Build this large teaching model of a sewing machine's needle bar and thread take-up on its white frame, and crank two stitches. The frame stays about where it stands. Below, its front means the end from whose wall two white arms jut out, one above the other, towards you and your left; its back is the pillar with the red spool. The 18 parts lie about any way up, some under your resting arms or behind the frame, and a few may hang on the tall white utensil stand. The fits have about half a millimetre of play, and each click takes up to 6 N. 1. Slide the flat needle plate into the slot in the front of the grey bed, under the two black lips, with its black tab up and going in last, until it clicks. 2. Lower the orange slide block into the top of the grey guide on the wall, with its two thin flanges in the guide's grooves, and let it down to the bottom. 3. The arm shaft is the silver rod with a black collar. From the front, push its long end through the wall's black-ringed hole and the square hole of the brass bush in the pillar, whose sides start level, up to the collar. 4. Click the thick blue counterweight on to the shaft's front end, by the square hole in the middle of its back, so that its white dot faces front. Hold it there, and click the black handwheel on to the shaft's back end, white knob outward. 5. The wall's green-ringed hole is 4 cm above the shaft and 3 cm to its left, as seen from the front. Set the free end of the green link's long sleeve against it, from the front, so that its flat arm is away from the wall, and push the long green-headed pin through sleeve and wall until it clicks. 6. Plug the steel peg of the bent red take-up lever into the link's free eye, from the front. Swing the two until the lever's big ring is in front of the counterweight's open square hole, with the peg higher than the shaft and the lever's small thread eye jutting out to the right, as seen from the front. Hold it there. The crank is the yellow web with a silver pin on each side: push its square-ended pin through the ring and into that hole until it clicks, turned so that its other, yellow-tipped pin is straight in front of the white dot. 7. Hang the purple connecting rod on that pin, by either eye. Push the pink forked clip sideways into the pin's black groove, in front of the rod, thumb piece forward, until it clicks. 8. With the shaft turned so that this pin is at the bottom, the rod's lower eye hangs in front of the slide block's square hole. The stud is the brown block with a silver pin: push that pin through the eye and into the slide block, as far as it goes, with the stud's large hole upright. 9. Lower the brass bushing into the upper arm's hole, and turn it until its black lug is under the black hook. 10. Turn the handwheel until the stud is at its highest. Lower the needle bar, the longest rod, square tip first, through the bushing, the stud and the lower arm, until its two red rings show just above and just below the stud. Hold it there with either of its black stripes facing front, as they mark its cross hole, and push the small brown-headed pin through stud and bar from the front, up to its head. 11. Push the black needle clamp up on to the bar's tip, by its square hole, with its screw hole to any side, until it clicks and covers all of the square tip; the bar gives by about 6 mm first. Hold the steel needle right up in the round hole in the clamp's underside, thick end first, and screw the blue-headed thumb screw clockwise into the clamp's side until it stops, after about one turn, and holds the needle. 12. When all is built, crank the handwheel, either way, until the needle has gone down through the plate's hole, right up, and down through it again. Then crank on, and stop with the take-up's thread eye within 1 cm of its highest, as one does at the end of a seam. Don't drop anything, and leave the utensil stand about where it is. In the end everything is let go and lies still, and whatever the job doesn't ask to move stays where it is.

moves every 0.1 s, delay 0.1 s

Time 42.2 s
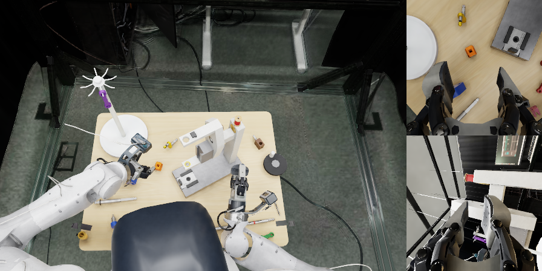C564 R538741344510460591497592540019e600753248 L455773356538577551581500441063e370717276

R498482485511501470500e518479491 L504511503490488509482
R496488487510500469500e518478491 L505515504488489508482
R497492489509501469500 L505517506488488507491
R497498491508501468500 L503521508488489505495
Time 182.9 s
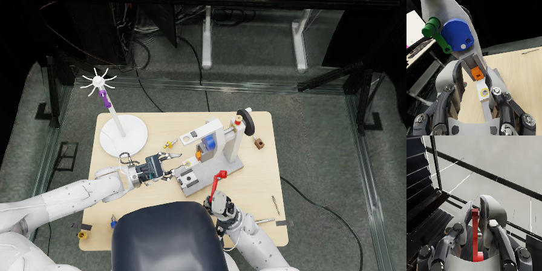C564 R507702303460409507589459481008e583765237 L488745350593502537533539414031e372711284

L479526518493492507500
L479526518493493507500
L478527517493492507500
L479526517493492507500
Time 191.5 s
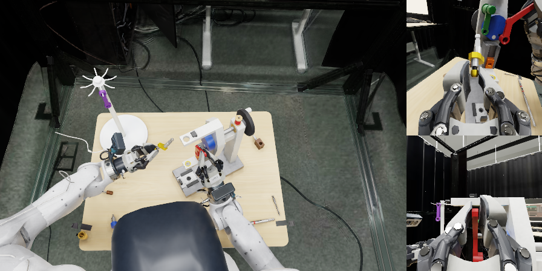C564 R504716345469425558587501549008e572770245 L468746360590485542538478410010e371721275

L520487498472498500491
L515487501472500500491
L513487500472502500491
L509487501472503499491e500494505
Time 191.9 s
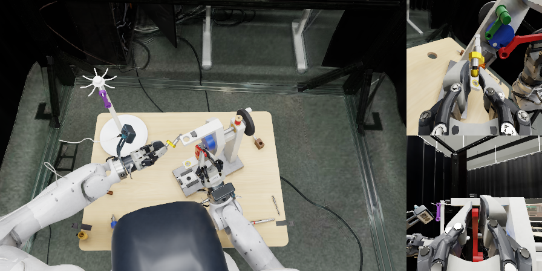C564 R504716345469425558587501549008e572770245 L475742360588509547542439433010e368715275

L507487502472504498491e503498508
L506487503473506496491
L505488504474508495491
L502489506474509493491
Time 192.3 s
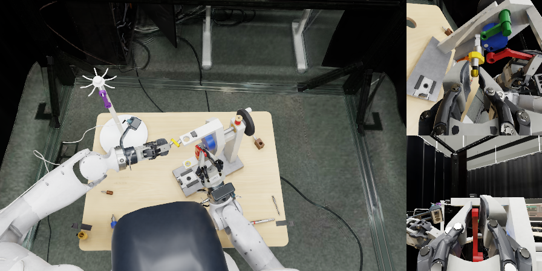C564 R504716345469425558587501549008e572770245 L478739359592521534535416458010e370714279

L501490507475510492491
L501491509476511489491
L502491509477511487491
L504494511480513485491
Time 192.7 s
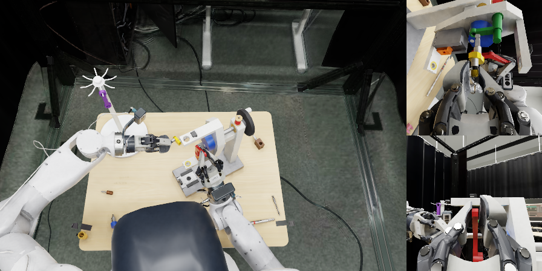C564 R504716345469425558587501549008e572770245 L480735360599514507515401492010e378716288

L507495512483515483491e543523529
L511499514490508489491e535518522
L514501515497500496491
L508501507
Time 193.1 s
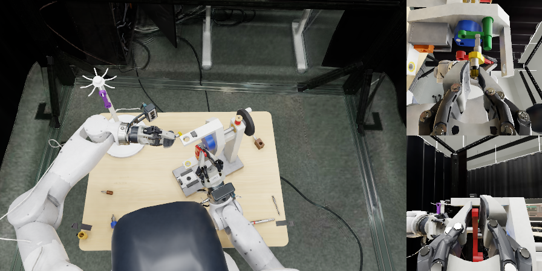C564 R504716345469425558587501549008e572770245 L484734364600499494500400506010e389721296

L503500502
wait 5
L501502498499500500491
L502503496
L504504492
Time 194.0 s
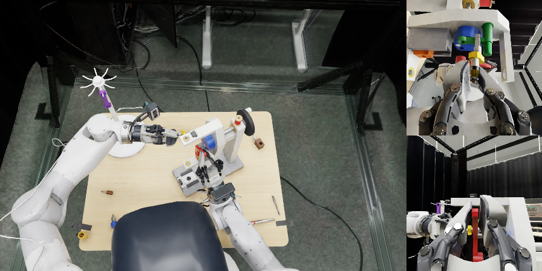C564 R504716345469425558587501549008e572770245 L485734364600499494500400506010e391722297

L505505489
L506504488
L505502490
L504500492
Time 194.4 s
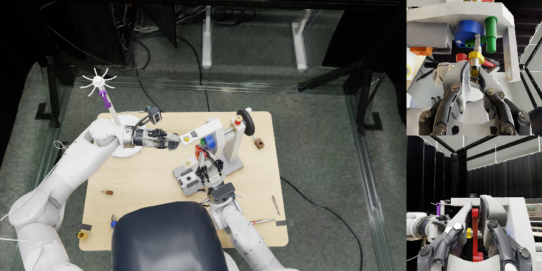C564 R504716345469425558587501549008e572770245 L487734361600499494499400506010e389723295

L502501495
L503499493
L504496491
L503497493
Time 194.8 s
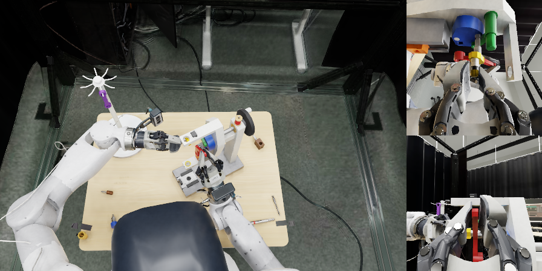C564 R504716345469425558587501549008e572770245 L488733358600499494500400506010e387723294

L501499497
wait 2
R501498500
R503496500
R505494501
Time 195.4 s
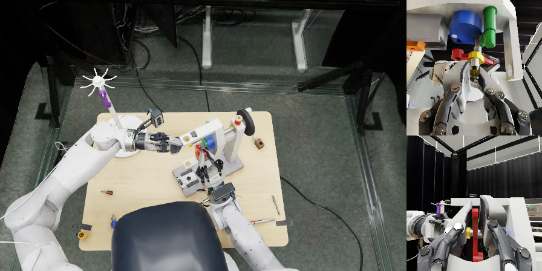C564 R504716345469425558587501549008e573770245 L489733357600499494500400506010e387722294

R507495502501500500493
R507497503
R507499504
R505500503
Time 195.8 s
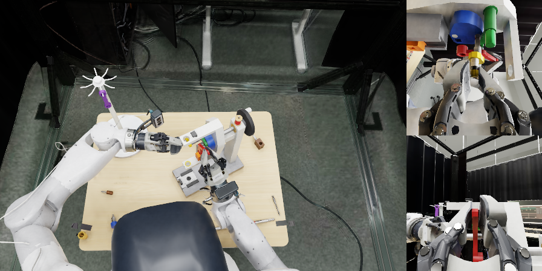C564 R506714346469424557587501549008e574769246 L489733357600499494500400506010e387722294

R505500503
R506500504
R506500504
R505500504
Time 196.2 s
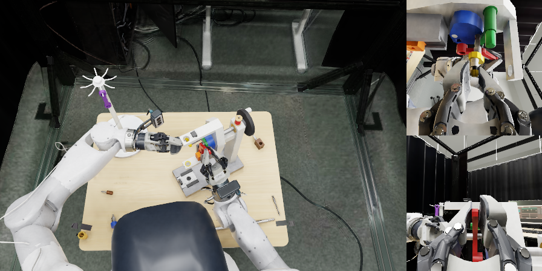C564 R507714346468424557587500550008e575769246 L489733357600499494500400506010e387722294

R505500503
R505500503
R505500503
R505500503
R505500503
R505500503
R505500503
R505500503
R505500503
R505500503
R505500503
R504500503
R503500502
R501500501
R498501499
R495501498
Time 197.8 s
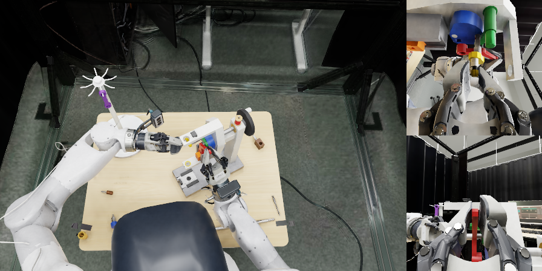C564 R507714346468424557587500549008e574769246 L489733357600499494500400506010e387722294

R495504499500501499493
R497506500500502498493
R502504503
R504502503
